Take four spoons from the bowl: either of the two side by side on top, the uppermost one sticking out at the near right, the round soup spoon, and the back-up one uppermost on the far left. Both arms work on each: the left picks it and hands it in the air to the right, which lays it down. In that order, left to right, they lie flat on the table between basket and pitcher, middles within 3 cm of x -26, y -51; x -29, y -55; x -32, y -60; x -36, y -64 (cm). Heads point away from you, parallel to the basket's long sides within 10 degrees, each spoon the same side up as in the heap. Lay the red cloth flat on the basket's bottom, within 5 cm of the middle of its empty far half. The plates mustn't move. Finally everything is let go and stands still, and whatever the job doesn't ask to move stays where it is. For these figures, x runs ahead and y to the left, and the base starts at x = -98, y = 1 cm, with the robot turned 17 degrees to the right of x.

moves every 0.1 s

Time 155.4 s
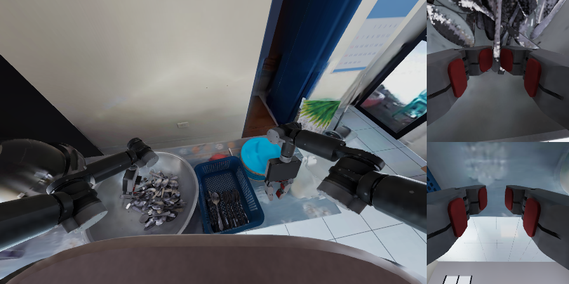C551 R583702318504595469599500513038e590580296 L380710326461591485506486401014e403597288 E500550

hold
hold
hold
L500495501500500500496
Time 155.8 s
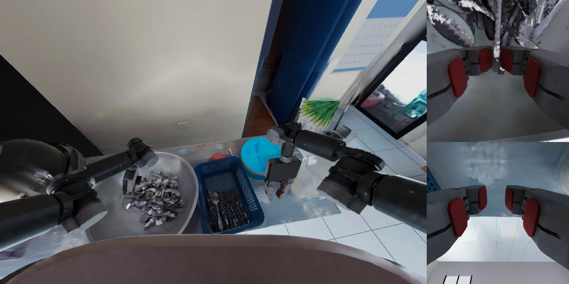C551 R583702318504595469599500513038e590580296 L380710326461591485506486401012e403597288 E500550

L500491500
L500490500500500500508
L500489500500500500509
L500489501
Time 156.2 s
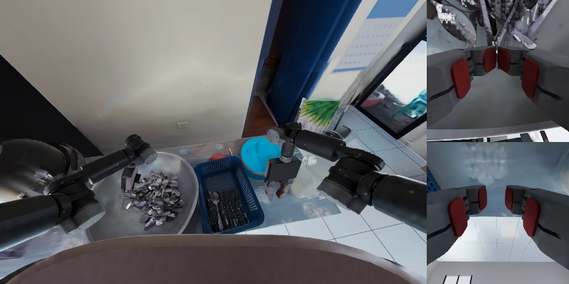C551 R583702318504595469599500513035e590580296 L380705327461591485506486401009e401598287 E500550

L500490500
L500500500500500500506
L500500500
L500497500
